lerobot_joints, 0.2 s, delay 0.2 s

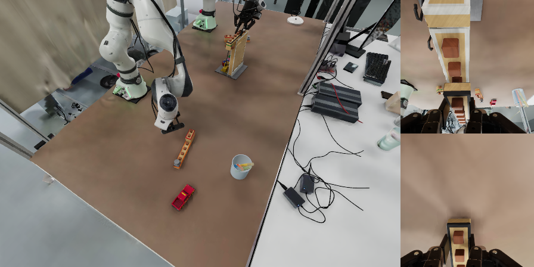R joints 22 27 -43 -136 30 121 -8, 341 -641 25, -39 29 -88, -61 -80 0, 31. L joints -12 21 -32 -106 -47 142 -90, 490 -21 295, -6 -72 -69, 100 -9 1, 31. Camera 850 -1135 850, -29 50 -82, 87 49 -1
{"right_j1.pos": 22.1, "right_j2.pos": 26.6, "right_j3.pos": -43.2, "right_j4.pos": -135.6, "right_j5.pos": 29.9, "right_j6.pos": 121.0, "right_j7.pos": -8.1, "right_grip.pos": 36, "left_j1.pos": -12.2, "left_j2.pos": 21.0, "left_j3.pos": -32.3, "left_j4.pos": -106.0, "left_j5.pos": -46.7, "left_j6.pos": 142.5, "left_j7.pos": -90.2, "left_grip.pos": 36}

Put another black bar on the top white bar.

{"right_j1.pos": 22.1, "right_j2.pos": 26.6, "right_j3.pos": -43.2, "right_j4.pos": -135.6, "right_j5.pos": 29.9, "right_j6.pos": 121.0, "right_j7.pos": -8.1, "right_grip.pos": 0, "left_j1.pos": -12.1, "left_j2.pos": 20.7, "left_j3.pos": -32.2, "left_j4.pos": -106.1, "left_j5.pos": -46.3, "left_j6.pos": 141.9, "left_j7.pos": -90.8, "left_grip.pos": 0}
